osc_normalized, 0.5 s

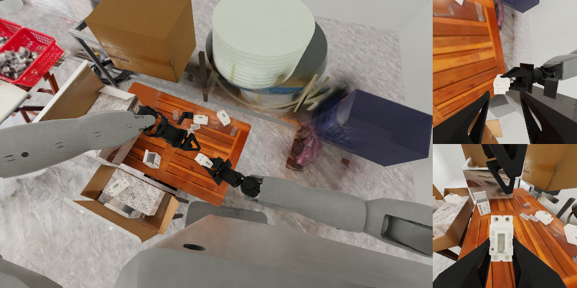R 327 142 161, 39 87 -31, 91 -41 0, 31. L 363 193 238, -8 -67 -74, -33 -68 65, 54. Base. Head 9 69. Camera 150 70 873, 35 6 -93, 16 -99 0

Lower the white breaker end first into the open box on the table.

[0.025, -0.004, 0.021, 0.016, -0.023, -0.027, 0.42, 0.000, 0.000, 0.000, 0.000, 0.000, 0.000, -0.22, 0.000, 0.000, 0.000, 0.000, 0.000]
